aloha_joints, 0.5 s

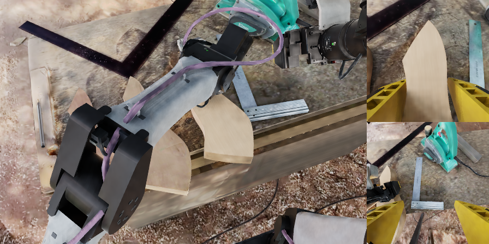R joints -33 77 66 -42 -17 -22, 319 -380 197, 63 -6 -77, -9 -100 0, 94. L joints -53 145 126 -46 -25 -51, 407 -194 46, 57 -6 -82, 3 -100 9, 67. Camera 29 -23 595, 45 -17 -87, -32 -95 1
[-0.930, 2.529, 2.207, -0.800, -0.437, -0.886, 0.71, -0.573, 1.352, 1.144, -0.738, -0.292, -0.385, 1.00]

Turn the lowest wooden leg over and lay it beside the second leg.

[-0.940, 2.547, 2.158, -0.794, -0.482, -0.847, 0.27, -0.573, 1.352, 1.144, -0.734, -0.292, -0.385, 1.00]
